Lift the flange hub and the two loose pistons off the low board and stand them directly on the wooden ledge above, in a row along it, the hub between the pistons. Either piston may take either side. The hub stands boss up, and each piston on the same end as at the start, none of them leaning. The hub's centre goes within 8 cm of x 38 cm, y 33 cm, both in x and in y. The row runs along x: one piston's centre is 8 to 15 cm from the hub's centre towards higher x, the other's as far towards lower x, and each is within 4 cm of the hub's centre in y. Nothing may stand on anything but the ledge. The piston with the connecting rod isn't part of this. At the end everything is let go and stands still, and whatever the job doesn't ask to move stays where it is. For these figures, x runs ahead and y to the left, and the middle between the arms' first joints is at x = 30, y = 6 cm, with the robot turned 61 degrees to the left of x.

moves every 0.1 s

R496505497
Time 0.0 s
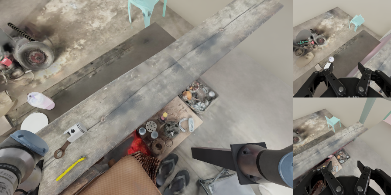C571 R635562326498587549600498507088 L361565310500589545600498503088

R492510495
R480524488
R470535482
R457551474
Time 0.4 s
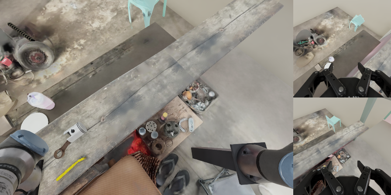C571 R631566324498587549600498507088 L361565310500589545600498503088

R447564467
R439573463
R435579460499498500500
R432582459498497499500
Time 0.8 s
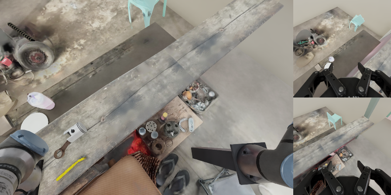C571 R617583315498588548600498507088 L361565310500589545600498503088

R431583458497495499500
R431584458496493498500
R431584457495491498500
R431584457494490497500
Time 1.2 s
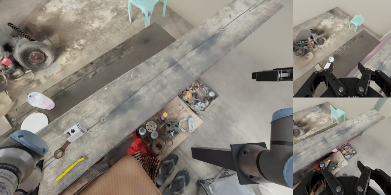C571 R600603305497589545599497513088 L361565310500589545600498503088

R431584456493489497500
R432585456492487497500
R432587456491486497500
R435589458491485497500
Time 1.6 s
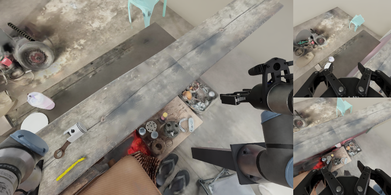C571 R583624295494592539597496523088 L361565310500589545600498503088

R437592459490485496500
R441594461490484496500
R444597462489484496500
R448600465489484496500
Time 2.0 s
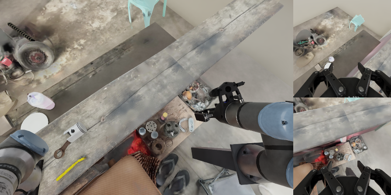C571 R567646285493595530593496536088 L361565310500589545600498503088

R452602467489484496500
R458606470489484496500
R463608473490484497500
R469611477490485497500
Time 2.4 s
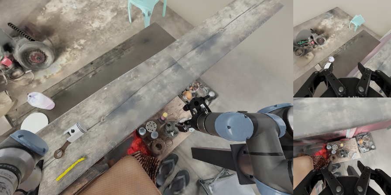C571 R556671278493598520588496548088 L361565310500589545600498503088

R474613480491486497500
R477615483491487497500
R478615485492488497500
R477616486493490498500
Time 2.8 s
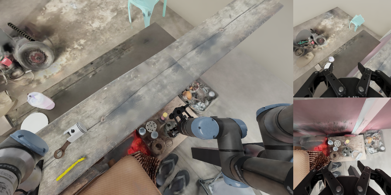C571 R549698273494599512582498558088 L361565310500589545600498503088

R476616487494491498500
R474616488495493499500
R473616488497495499500
R470615489498497500500
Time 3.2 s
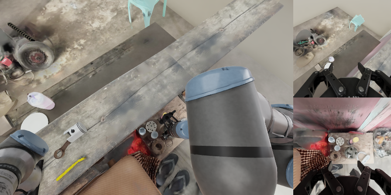C571 R542726270495600508578499563088 L361565310500589545600498503088

R468615489
R468610490
R468606490
R471593492
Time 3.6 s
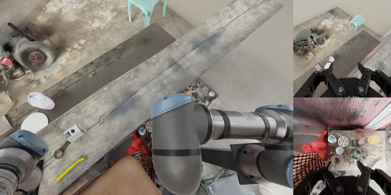C571 R534752268494600507577500564088 L361565310500589545600498503088

R474581493
R480563494
R485548496
R491531497
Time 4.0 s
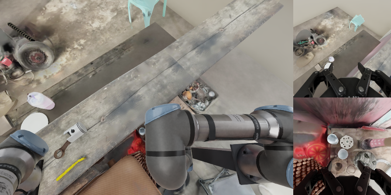C571 R529769266494600507577500564088 L361565310500589545600498503088

R495519498
R498510499
R499505499
R499503499
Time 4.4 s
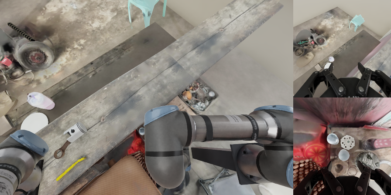C571 R528772266494600507577500564088 L361565310500589545600498503088

R500501499
hold
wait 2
R500507501
R499515501
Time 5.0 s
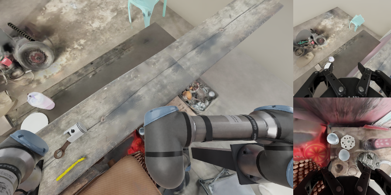C571 R528773266494600507577500564088 L361565310500589545600498503088

R498533502
R497549503500499499500
R497556503
R498558504
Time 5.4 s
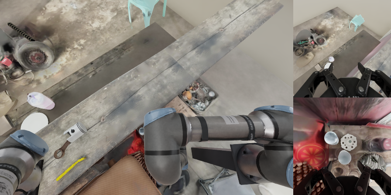C571 R527783266495600507577500564088 L361565310500589545600498503088

R498549503
R499539503
R499525502500500500460
R499514501500500500460
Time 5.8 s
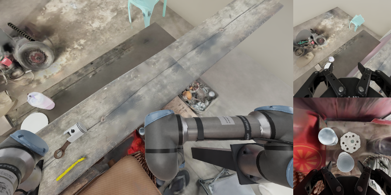C571 R527793267495600507576499564087 L361565310500589545600498503088

R500507501500500500460
R500503501
R500501501500501500460
R500500501500501500460
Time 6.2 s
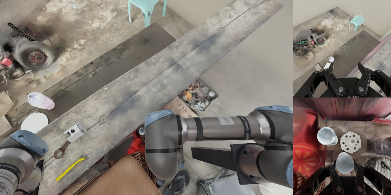C571 R527794267495600507576499564058 L361565310500589545600498503088

R500500501500501500460
R500493501500500500460
R500485501
R501464500
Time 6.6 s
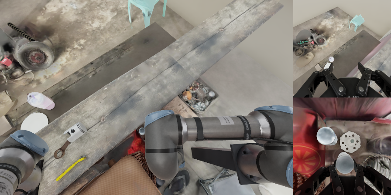C571 R528793267496600507577499564058 L361565310500589545600498503088

R499445499
R501422495
R503404492
R505392487
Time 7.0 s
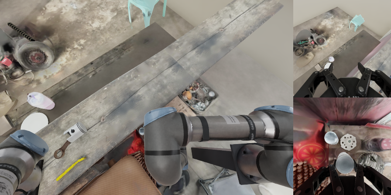C571 R528780266496600507577499564058 L361565310500589545600498503088

R507385483
R504381480
R501379479
R495379479
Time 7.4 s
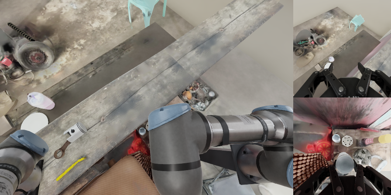C571 R529748261495600507577499564058 L361565310500589545600498503088

R490379479
R484380479
R480381479501500501490
R477381480
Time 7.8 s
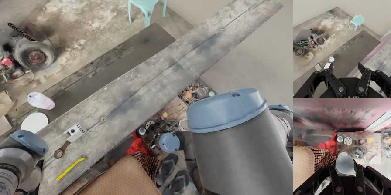C571 R525720256495600507577499564058 L361565310500589545600498503088

R475381480501501502490
R473381480
R473381480501501502490
R472381481
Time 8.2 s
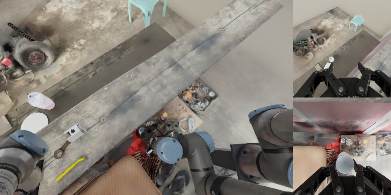C571 R518692251494600508577499564058 L361565310500589545600498503088

R470380481502500502490
R464382487
R459384493
R447395509502500502490
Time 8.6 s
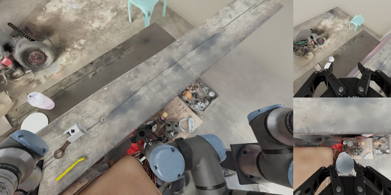C571 R510664247493599509577499564058 L361565310500589545600498503088

R437405522
R425427541
R417445556
R413465567
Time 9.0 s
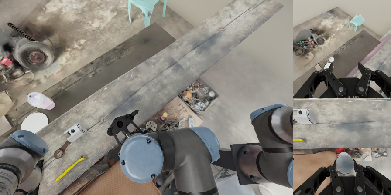C571 R495646253492599510577500564058 L361565310500589545600498503088

R411480575
R415493575
R420502572
R436518560
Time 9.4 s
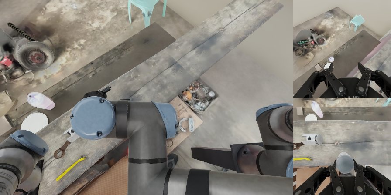C571 R472642272492599510577499564058 L361565310500589545600498503088

R450530548
R467534532
R479533520
R488524512
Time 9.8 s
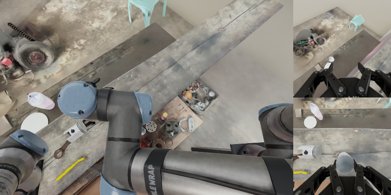C571 R462650280492599510577499564058 L361565310500589545600498503088

R494515507
R497508504
R498503502
R499501502
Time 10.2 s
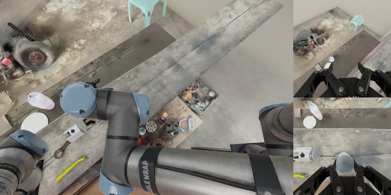C571 R461653281492599510577499564058 L361565310500589545600498503088

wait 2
R499500501
R499501500
R500502500
R500503500
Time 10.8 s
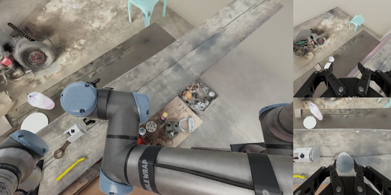C571 R461653282492599510577500564058 L361565310500589545600498503088

R500504500500500501490
R500504500
R501505500
R501505500
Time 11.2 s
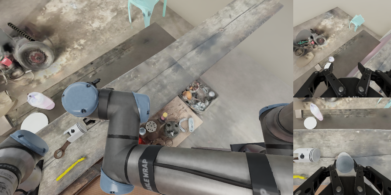C571 R460653282491599510577500564058 L361565310500589545600498503088

R501505499
R502505499
R500500500
hold
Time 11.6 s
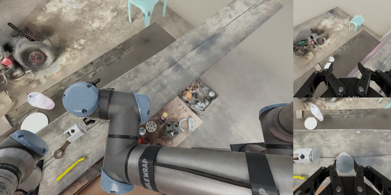C571 R460654282490599510577501564058 L361565310500589545600498503088

R500499500
R501498500
hold
hold
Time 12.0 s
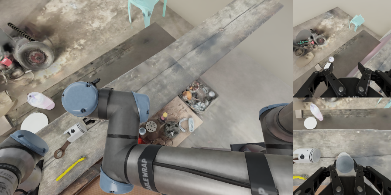C571 R460654282491599510577500564058 L361565310500589545600498503088

hold
hold
R500498500500500501522
R500498500500500501522
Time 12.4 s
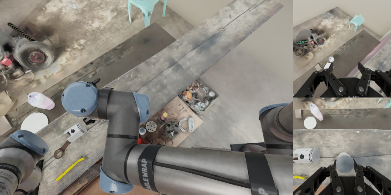C571 R460653282491599510577500564058 L361565310500589545600498503088

R500498500500500501522
R500499500500500501522
R501500500500500500517
hold
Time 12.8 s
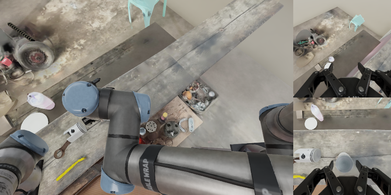C571 R460653282490599510577501564079 L361565310500589545600498503088

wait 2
R501496499500500499508
R501490498500500499508
R505474495500500499508
R507459491500500500508
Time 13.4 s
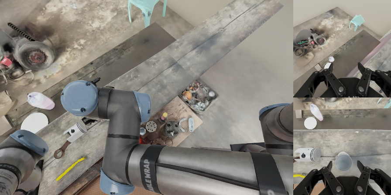C571 R461651282491599510577500564087 L361565310500589545600498503088

R519456480
R530458470
R549470455500498500500
R563481444500497500500
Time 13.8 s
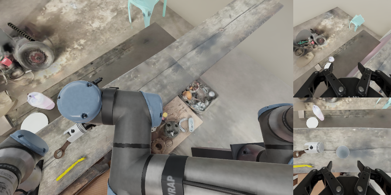C571 R468641275491599510577501564087 L361565310500589545600498503088

R574491435501492501500
R581497430501488502500
R584510430501482503500
R586520431501477504500
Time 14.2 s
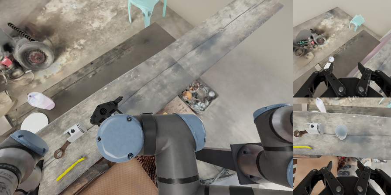C571 R487640259489599510571501571087 L361565310500589545600498503088

R581541440501472505500
R576558448501468505500
R564577463501465506500
R554590474501462506500
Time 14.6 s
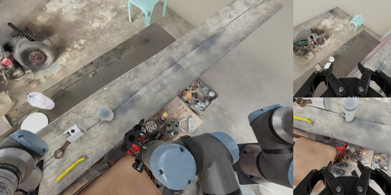C571 R505653246482598507550503586087 L361565310500589545600498503088

R542600487502460507500
R534607497502458507500
R527610504502457507500
R523611508502457507500
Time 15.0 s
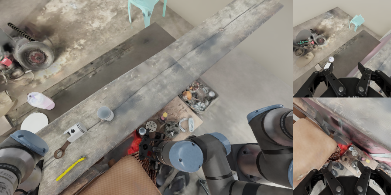C571 R513678244475597501518504598087 L361565310500589545600498503088

R521612511502458506500
R520613512502459506500
R519614513502461506500
R518615514501463506500
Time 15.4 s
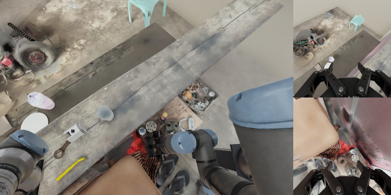C571 R517705247472596493483503599087 L361565310500589545600498503088

R514615518501467506500
R510615522501471505500
R503614528501476504500
R497613533501481503500
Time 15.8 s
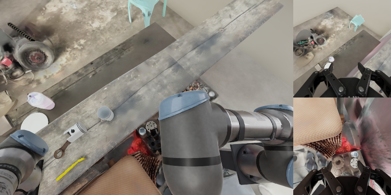C571 R519732252470594486459501591087 L361565310500589545600498503088

R489609541500487502500
R483606546500492501500
R477599550500495501500
R474592552
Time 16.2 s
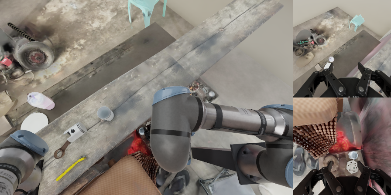C571 R515757263470594484451500587087 L361565310500589545600498503088

R474579547
R476568543
R482553533
R486540525
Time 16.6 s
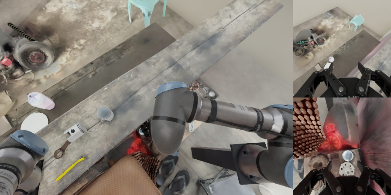C571 R509774273470594483450499587087 L361565310500589545600498503088

R492526516
R496516510
R498510505
R500506502
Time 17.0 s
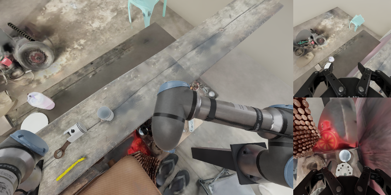C571 R507779276470594483450499587087 L361565310500589545600498503088

R501504501
R501503500
R501502500
hold
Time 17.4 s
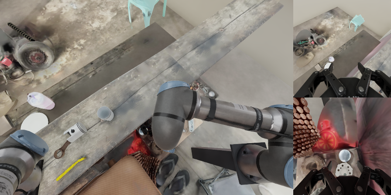C571 R507779276470594483450500587087 L361565310500589545600498503088

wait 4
R498505499
R496511498
R492525496500501499500
R488536494
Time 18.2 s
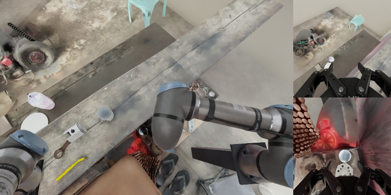C571 R506782276470594483450500587087 L361565310500589545600498503088

R487541493
R486543493
R488536494
R490529496
